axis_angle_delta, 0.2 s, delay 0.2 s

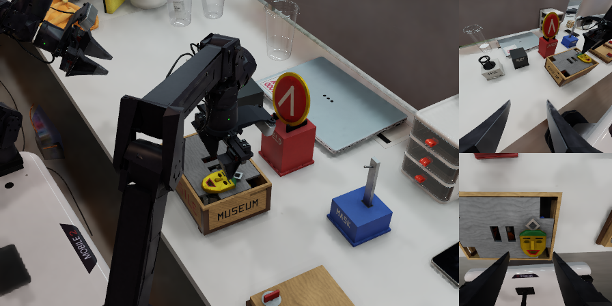R 325 -80 137, 1 1 -100, -10 -100 -1, 67. L 247 268 200, 73 -43 -53, -51 -86 1, 59. Camera -118 -784 890, 41 63 -66, 84 -55 0

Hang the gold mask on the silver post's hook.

right position: 0.0 0.0 -0.8; rotation: -0.54 0.77 0.33 0.5; gripper: 6.8
left position: 0.0 0.0 0.0; gripper: 6.0
